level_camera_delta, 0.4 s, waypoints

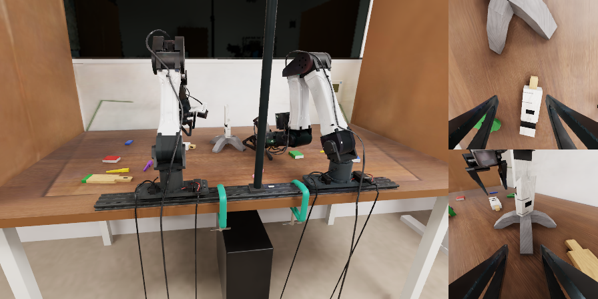R 104 328 960, -77 26 58, 60 0 80, 50. L -150 295 1017, 22 97 11, -7 13 -99, 74. Camera 378, 0 36 93, 100 0 0

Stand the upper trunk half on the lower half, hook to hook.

R500501500500500500499 L481493490498502546499
